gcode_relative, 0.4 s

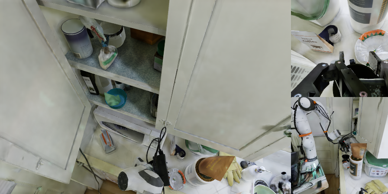R 426 -128 194, 23 -61 -76, -97 -5 -25, 42. Camera 245 9 1252, 51 -6 -85, -11 -99 1

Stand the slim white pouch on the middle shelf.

G91 G1 X17.7 Y-18.6 Z-13.3 A-9.3 B1.7 C15.8 S42.1
